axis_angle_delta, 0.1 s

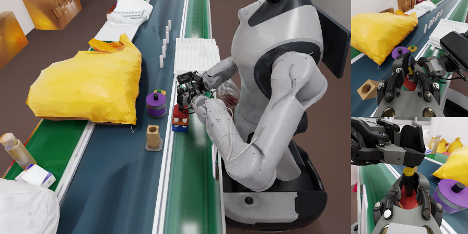R 327 -47 182, 69 72 -1, 72 -69 -1, 28. L 331 -62 243, 49 -84 -25, -86 -50 -1, 0. Camera 357 755 919, 0 -69 -73, -100 1 0

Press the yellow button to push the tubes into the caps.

right position: 0.0 0.0 0.2; rotation: 0.80 -0.56 0.19 0.5; gripper: 0.0
left position: -0.5 -0.2 1.0; rotation: 0.19 0.87 -0.44 1.1
